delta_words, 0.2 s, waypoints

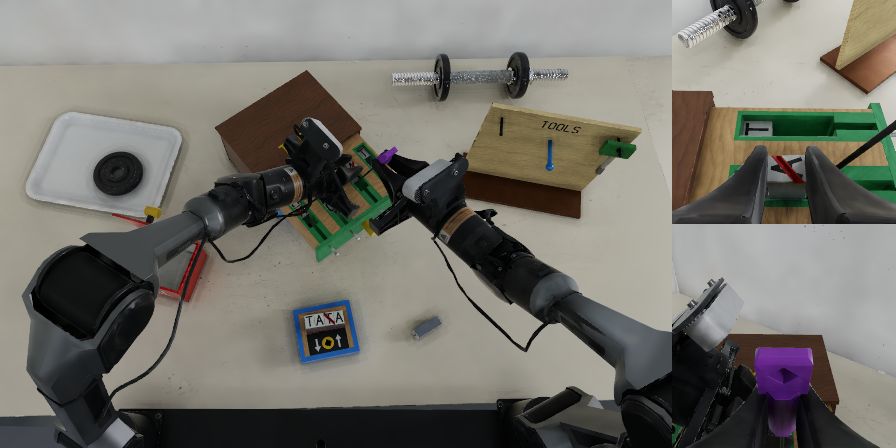R 74 629 356, -62 19 76, 78 0 63, 16. L 26 729 406, 67 54 52, 62 -1 -78, 22. Camera 865, 0 92 38, 100 -1 0

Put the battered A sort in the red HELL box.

R left 1 away 1 tipnear 2 tipright 2 close 16 L up 27 away 1 tipaway 2 tipright 1 close 10
